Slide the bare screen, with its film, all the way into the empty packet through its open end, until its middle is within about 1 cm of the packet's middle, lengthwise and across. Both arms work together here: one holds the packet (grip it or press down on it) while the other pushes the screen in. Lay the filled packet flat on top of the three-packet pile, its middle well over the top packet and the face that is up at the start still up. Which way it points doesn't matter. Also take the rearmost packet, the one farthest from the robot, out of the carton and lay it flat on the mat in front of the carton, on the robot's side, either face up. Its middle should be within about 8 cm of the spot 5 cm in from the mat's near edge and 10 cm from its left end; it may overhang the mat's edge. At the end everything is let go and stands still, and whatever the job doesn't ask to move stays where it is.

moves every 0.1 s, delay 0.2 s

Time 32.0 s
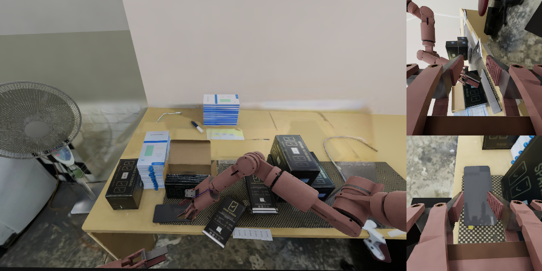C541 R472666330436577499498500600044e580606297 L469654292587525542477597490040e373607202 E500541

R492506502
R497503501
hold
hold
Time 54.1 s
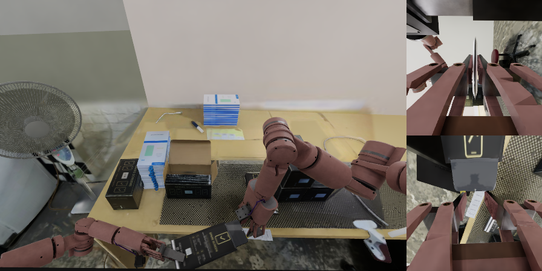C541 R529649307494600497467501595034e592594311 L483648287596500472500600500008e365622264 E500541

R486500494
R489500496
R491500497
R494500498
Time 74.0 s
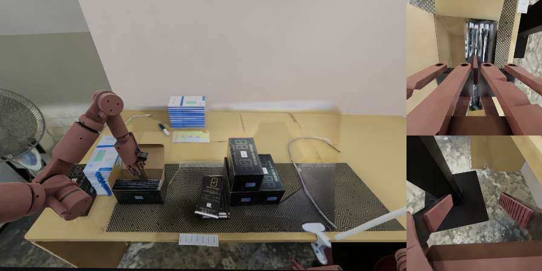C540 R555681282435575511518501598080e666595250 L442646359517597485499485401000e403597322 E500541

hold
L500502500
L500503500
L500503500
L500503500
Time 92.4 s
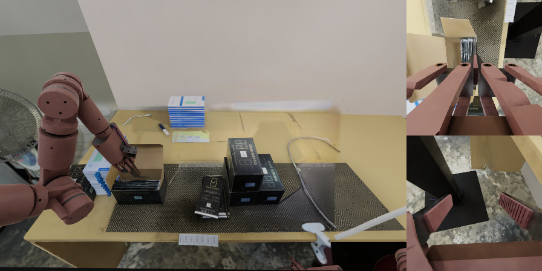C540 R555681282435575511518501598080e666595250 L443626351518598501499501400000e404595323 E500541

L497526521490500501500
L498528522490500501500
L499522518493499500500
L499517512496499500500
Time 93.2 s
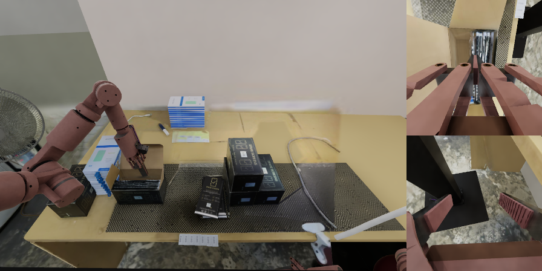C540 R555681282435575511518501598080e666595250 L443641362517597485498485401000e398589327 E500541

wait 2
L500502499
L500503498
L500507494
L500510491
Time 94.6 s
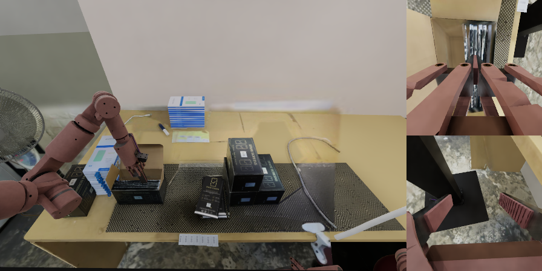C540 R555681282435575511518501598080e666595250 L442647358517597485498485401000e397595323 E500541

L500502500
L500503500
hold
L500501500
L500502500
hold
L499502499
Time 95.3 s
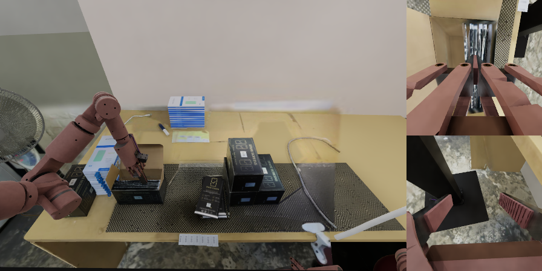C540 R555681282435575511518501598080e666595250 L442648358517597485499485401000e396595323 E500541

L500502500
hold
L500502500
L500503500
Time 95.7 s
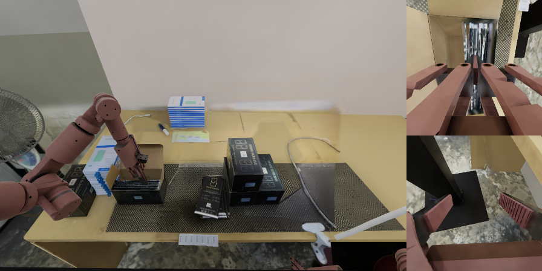C540 R555681282435575511518501598080e666595250 L442648358517597485499485401000e396596323 E500541

hold
L500501500
L500502500
L500500500
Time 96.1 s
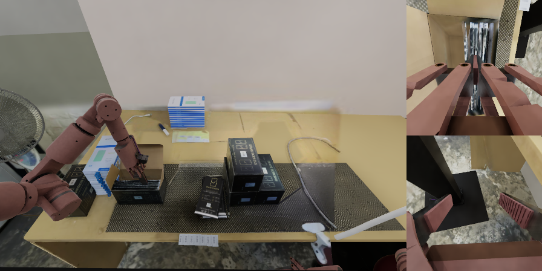C540 R555681282435575511518501598080e666595250 L442649358517597485499485401000e396596323 E500541

L500500500
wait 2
L500501498
L500501497
L500502497
L500502496
L500501497
hold
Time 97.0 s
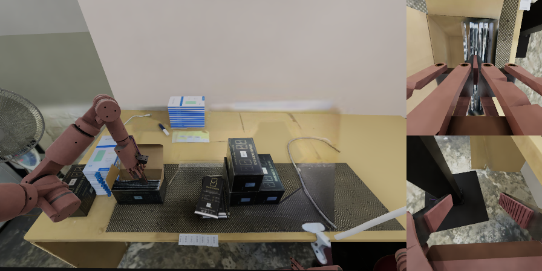C540 R555681282435575511518501598080e666595250 L442649357517598486498486401000e396597322 E500541

L500500500
L500498500
L500495500
L500492500
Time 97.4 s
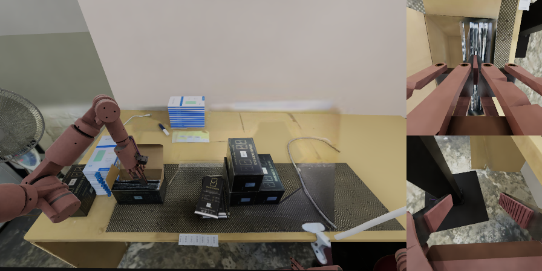C540 R555681282435575511518501598080e666595250 L442648356517598485498485401000e396597322 E500541

L500495500
hold
hold
hold
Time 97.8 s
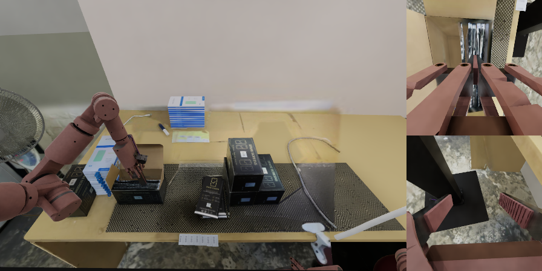C540 R555681282435575511518501598080e666595250 L442647356516598485498485401000e397596323 E500541

L500501503
L500501506
L500500509
L500500512
L500500510
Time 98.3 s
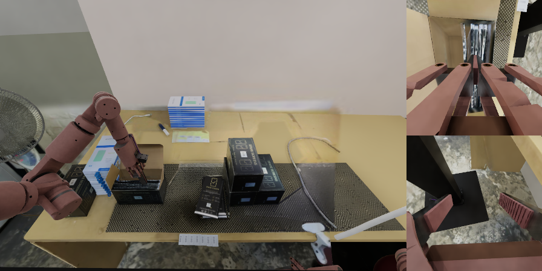C540 R555681282435575511518501598080e666595250 L442647359517597485498485401000e397594324 E500541

L500500507
L500500503
hold
hold
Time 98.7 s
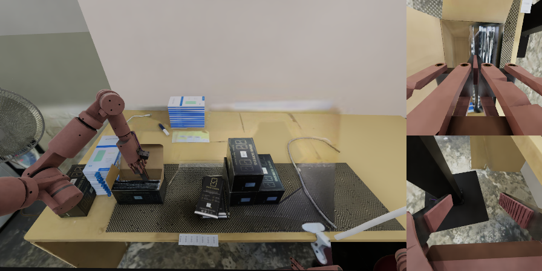C540 R555681282435575511518501598080e666595250 L442647361517597485498485401000e398593325 E500541

hold
L500502500
L500503500
hold
L499501500
L500502500
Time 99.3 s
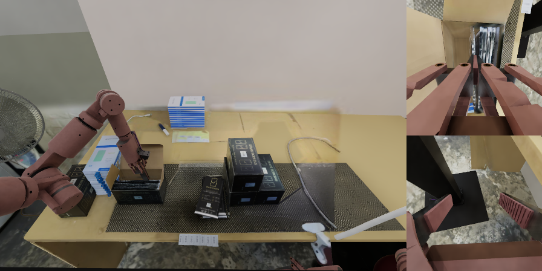C540 R555681282435575511518501598080e666595250 L443647361517597485498485401000e397593325 E500541

hold
L500502500
L499502500
hold
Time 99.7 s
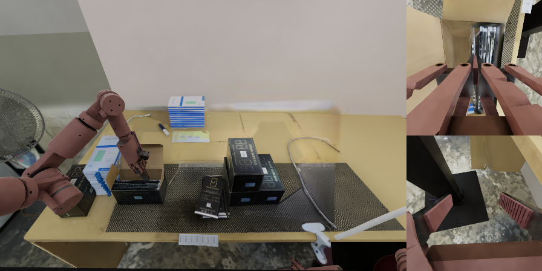C540 R555681282435575511518501598080e666595250 L443648361517597485498485401000e397593325 E500541

L500502501
L500503500
hold
L500502500
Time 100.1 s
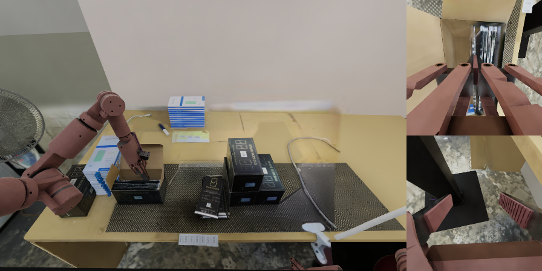C540 R555681282435575511518501598080e666595250 L443649361517597485498485401000e397593325 E500541

L500502500
L500500500
hold
hold
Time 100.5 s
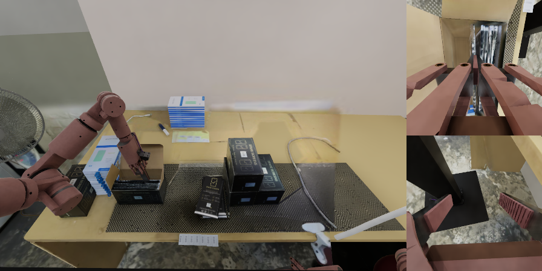C540 R555681282435575511518501598080e666595250 L443649361517597485498485401000e397593325 E500541

hold
L500501502
L500502503
L500501504
L500501504
L500501502
hold
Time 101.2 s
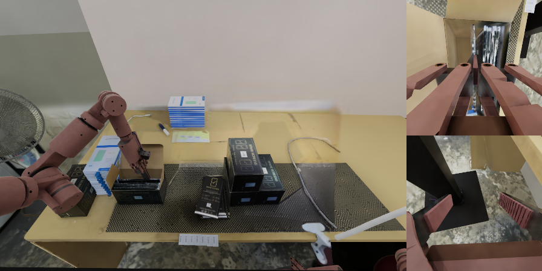C540 R555681282435575511518501598080e666595250 L443649363517597485498485401000e398592325 E500541

L499497500
L500494500
L500496501500500500516
L500499502500500500516
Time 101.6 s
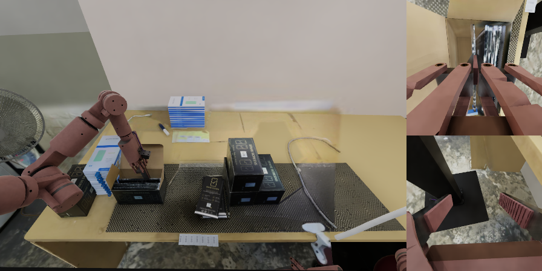C540 R555681282435575511518501598080e666595250 L443648363517597485498485401001e398591326 E500541

L500500502500500500514
hold
hold
hold
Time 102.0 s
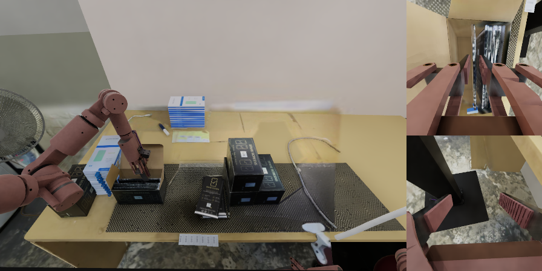C540 R555681282435575511518501598080e666595250 L443648364517597485498485401016e398591326 E500541

L500500500501500500500
L500500501502499500500
L500502500
L500503499
L500502500
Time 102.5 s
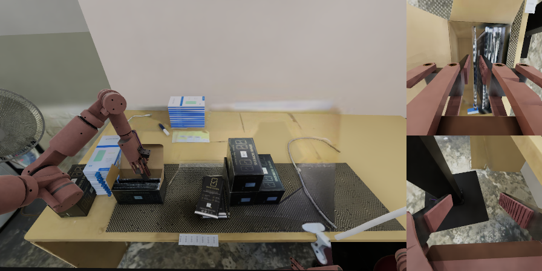C540 R555681282435575511518501598080e666595250 L443648364517598486498486401016e398592326 E500541

L500502500
L500502500
L500502500
L500502500
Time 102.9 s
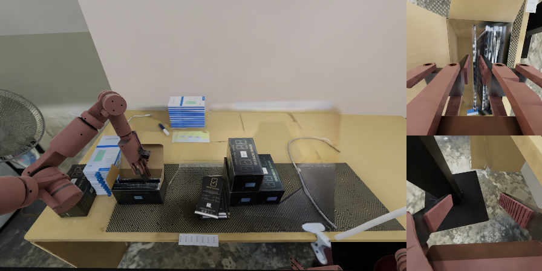C540 R555681282435575511518501598080e666595250 L443649364517598486499486401016e397592325 E500541

L500503500
L500503500
L499502500
L499502500
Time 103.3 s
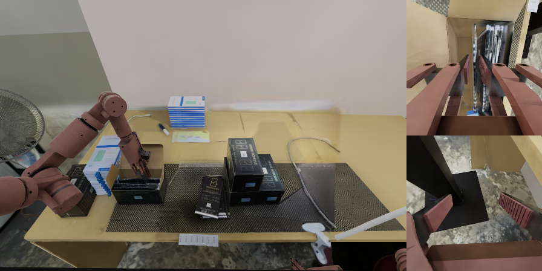C540 R555681282435575511518501598080e666595250 L443650364517598486499486401016e397593325 E500541

L500502500
L500502500
L500502500
L500502500
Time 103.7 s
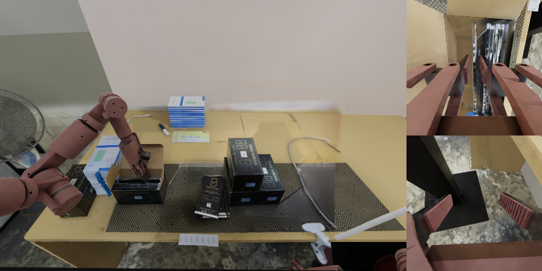C540 R555681282435575511518501598080e666595250 L443651363517598486499486401016e397593325 E500541

L500502500
L500503500
L500503500
L500502499
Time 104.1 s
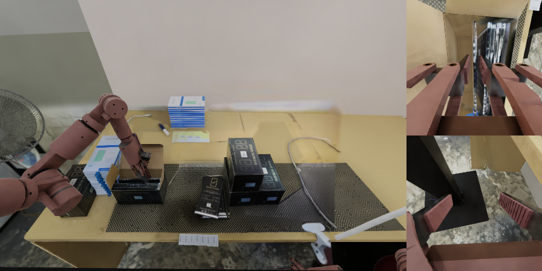C540 R555681282435575511518501598080e666595250 L443652363517598486499486401016e397593325 E500541

L500502500
L500502500
L500502500
L500503500
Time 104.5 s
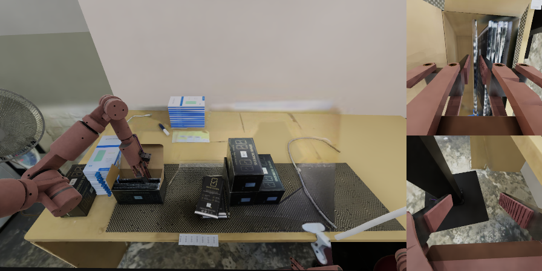C540 R555681282435575511518501598080e666595250 L443652363517598486499486401016e397594324 E500541

L500502500
hold
hold
hold
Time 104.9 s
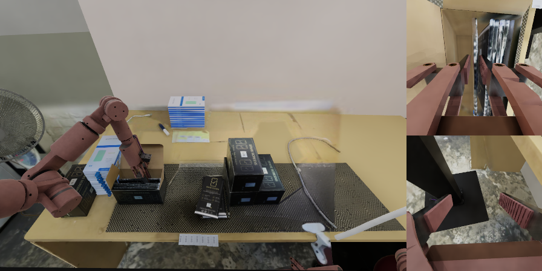C540 R555681282435575511518501598080e666595250 L443653363517598486499486401016e397594324 E500541

hold
hold
hold
L500501500500500500485
L500501500500500500485
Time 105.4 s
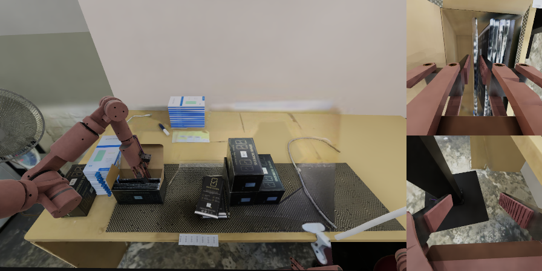C540 R555681282435575511518501598080e666595250 L443653363517598487499487401016e397594324 E500541

L500500500500500500494
L500500500500500500494
L500500500500500500494
hold
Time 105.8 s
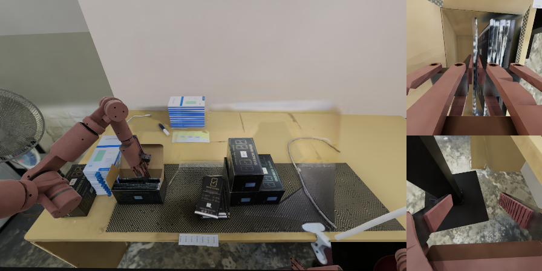C540 R555681282435575511518501598080e666595250 L443653363517598487499487401007e397594324 E500541

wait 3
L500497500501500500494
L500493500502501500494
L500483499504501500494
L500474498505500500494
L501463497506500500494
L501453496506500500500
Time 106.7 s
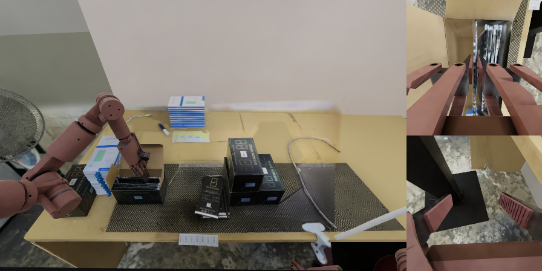C540 R555681282435575511518501598080e666595250 L443646362517598491498492400000e397594324 E500541

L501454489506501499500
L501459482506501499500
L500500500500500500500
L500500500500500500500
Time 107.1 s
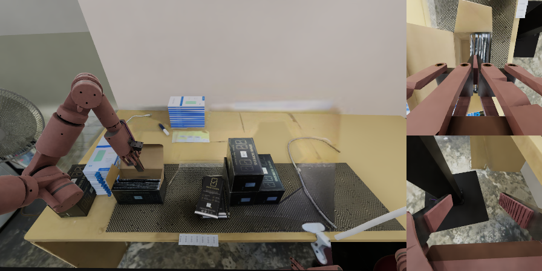C540 R555681282435575511518501598080e666595250 L441627358516599500498501400000e398592326 E500541

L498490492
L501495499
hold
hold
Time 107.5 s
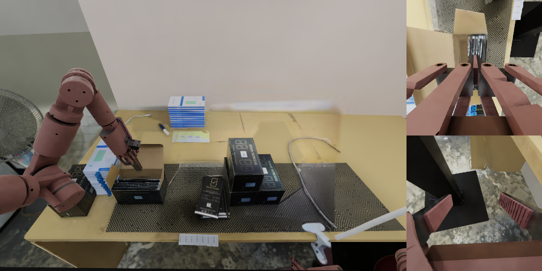C540 R555681282435575511518501598080e666595250 L442627358517599501498501400000e399591326 E500541

L500506501497500500500
L501512503495500500500
L500519507493500500500
L500526509491500500500e492492505
L499525508492499500500e494493505
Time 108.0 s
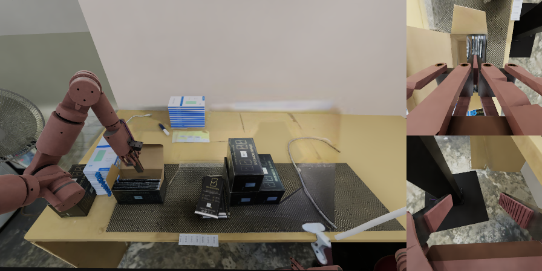C540 R555681282435575511518501598080e666595250 L442632359517598493498493400000e399590326 E500541

L498520508494499500500
L500513506
L500508504
L500504502
